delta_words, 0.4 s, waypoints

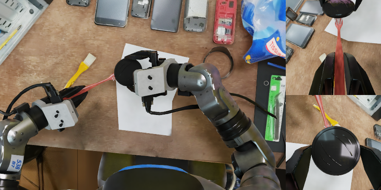R -59 797 70, -85 52 10, -6 -29 96, 61. L -162 791 29, 68 56 49, 31 38 -87, 11. Camera 878, -4 100 3, 100 4 0

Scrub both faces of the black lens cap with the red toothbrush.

R tipaway 0 close 41 L left 5 up 4 near 4 tipleft 1 close 11
